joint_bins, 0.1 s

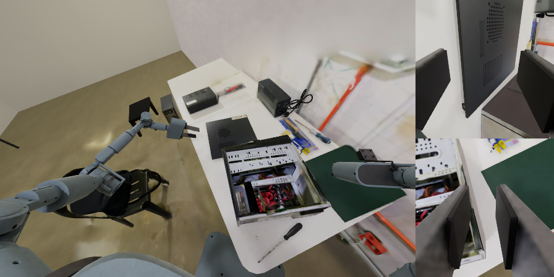R joints 155 -91 -93 -120 7 127 -5, 558 -234 309, 48 12 -87, 23 -97 -1, 21. L joints -139 -56 109 -68 -93 60 -11, 732 423 106, 39 -73 -56, 27 -49 83, 59. Base. Head 23 55. Camera 255 18 794, 51 35 -78, 35 -92 -18

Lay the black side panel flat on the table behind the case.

done
